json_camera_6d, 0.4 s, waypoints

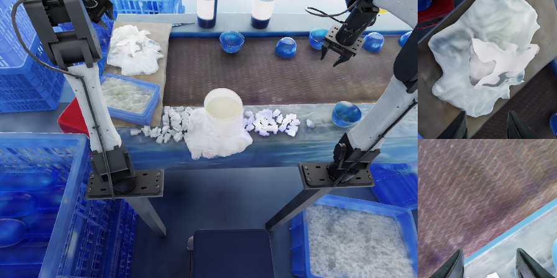R 391 -259 786, -4 38 93, 81 56 -19, 41. L -331 -382 788, 11 17 98, 55 -83 8, 32. Camera 705, 4 -51 -86
{"right": {"position": [0.391, -0.259, 0.786], "rotation": [0.591, -0.738, 0.325, 0.806, 0.561, -0.191], "gripper": 0.041}, "left": {"position": [-0.331, -0.382, 0.788], "rotation": [-0.827, -0.532, 0.181, 0.552, -0.829, 0.084], "gripper": 0.032}}

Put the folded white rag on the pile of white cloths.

{"done": true}
